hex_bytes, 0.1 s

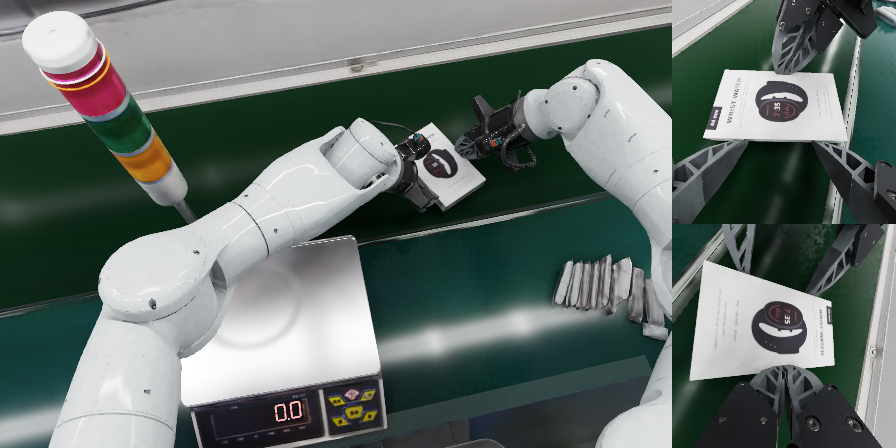R 247 728 495, -47 86 20, -51 -45 73, 0. L 154 741 432, 50 80 34, 57 -1 -82, 79. Camera 782, 0 91 42, 100 0 0

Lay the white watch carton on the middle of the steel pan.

84E7EA7E3800800800FFF7E482D7BD800800800000
